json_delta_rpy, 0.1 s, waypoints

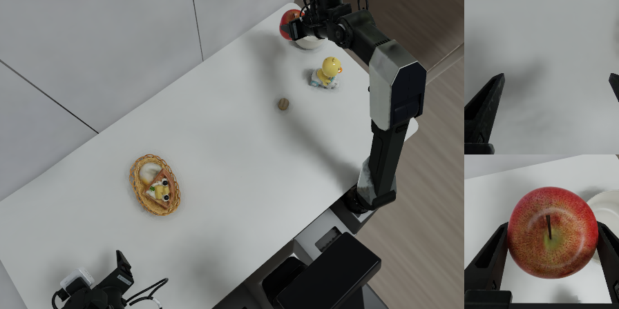R 506 -470 139, 70 -15 -70, -22 -98 -1, 70. L 298 316 132, 71 3 -71, 4 -100 0, 91. Camera 173 33 839, 20 -16 -97, -63 -77 0

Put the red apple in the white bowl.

{"right": {"position": {"x": -4.0, "y": -46.0, "z": -7.8}, "rotation": {"roll": -0.1, "pitch": 0.4, "yaw": 0.0}, "grip": 0.32}, "left": {"position": {"x": -0.8, "y": 1.0, "z": -0.6}, "rotation": {"roll": 0.1, "pitch": 0.1, "yaw": 0.2}, "grip": 1.00}}
